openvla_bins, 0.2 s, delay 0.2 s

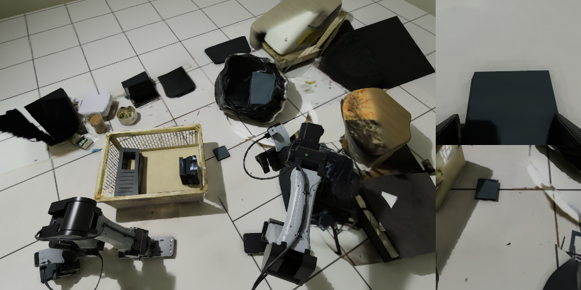R 177 24 825, -35 -10 93, 86 -43 28, 97. L -589 444 871, -75 62 23, -46 -74 50, 67. Camera 972, -2 -55 -84

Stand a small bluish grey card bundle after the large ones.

103 116 157 109 138 126 254 123 119 114 128 120 133 125
